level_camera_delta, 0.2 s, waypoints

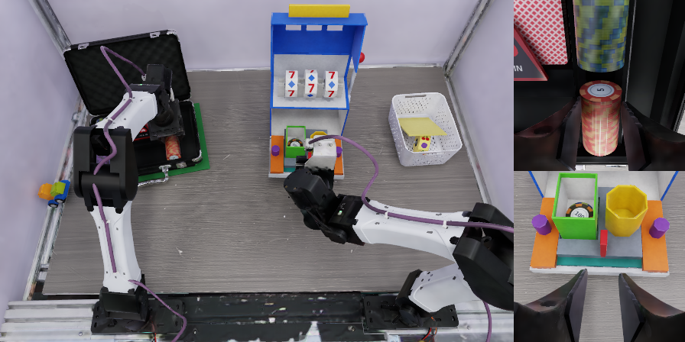R 107 823 468, 3 35 94, 100 0 -3, 30. L -262 926 635, -8 93 37, 98 0 21, 39. Camera 970, -2 87 49, 100 2 0

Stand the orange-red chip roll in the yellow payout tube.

R500500500500500500501 L499499500500501500494
